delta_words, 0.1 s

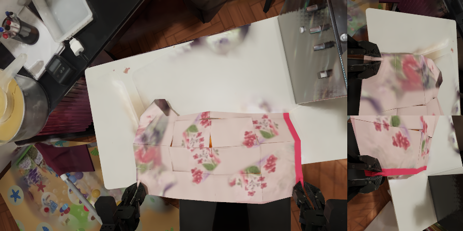R 201 781 -213, -7 89 45, 100 8 0, 9. L -326 787 -255, -3 89 45, 100 -2 9, 9. Camera 884, -24 97 -1, 97 24 0

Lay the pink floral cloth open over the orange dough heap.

R left 6 down 8 near 2 tipleft 1 close 9 L right 6 down 6 away 2 tipaway 0 close 9
